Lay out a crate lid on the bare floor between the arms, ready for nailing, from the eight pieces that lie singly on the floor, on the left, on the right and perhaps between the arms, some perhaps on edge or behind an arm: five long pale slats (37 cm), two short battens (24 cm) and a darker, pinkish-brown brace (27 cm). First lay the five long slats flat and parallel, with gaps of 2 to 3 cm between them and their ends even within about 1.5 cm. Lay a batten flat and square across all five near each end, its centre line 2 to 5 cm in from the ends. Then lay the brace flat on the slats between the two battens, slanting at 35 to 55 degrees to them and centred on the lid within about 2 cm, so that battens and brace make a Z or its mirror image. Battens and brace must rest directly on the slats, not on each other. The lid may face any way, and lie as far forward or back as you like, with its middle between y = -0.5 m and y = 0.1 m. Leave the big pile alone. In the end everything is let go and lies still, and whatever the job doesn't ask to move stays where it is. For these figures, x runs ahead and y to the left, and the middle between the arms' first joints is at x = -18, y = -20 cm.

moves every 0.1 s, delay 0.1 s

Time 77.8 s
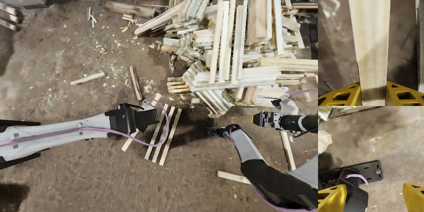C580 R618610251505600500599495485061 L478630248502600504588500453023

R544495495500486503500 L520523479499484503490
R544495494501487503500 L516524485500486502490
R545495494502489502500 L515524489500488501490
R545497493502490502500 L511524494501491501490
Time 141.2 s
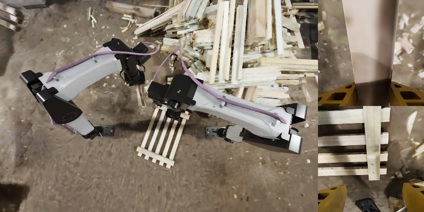C580 R522617262517598496534498594061 L469629304496600500599504516029

R533486482500501501500 L517486462498520502490
R534487483501501502500 L515487461498521502490
R533488483501501503500 L516487460499521501490
R534490483501500504500 L516487460499520501490
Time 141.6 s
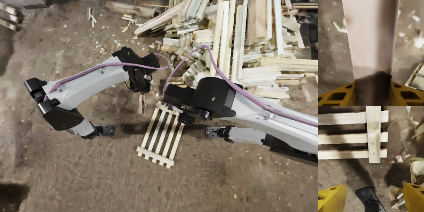C580 R533610257512599498534498594061 L476627291494600499600506496029

R534492484501500504500 L516488460499520501490
R535497484500500504500 L515489461499519501490
R535500484500500503500 L515490461499519500490
R532507485500500502500 L515491461499520500490
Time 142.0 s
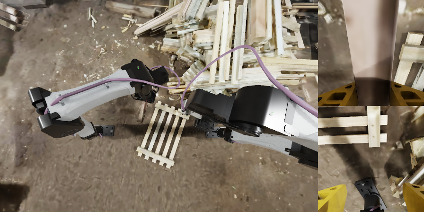C580 R545605252505600501534498594061 L483626279493600499597507476029

R528511487500500502500 L515492461499521500490
R521516490 L517494461499521499490
R514519493 L517497461499521499490
R506520496 L518501461499522500490
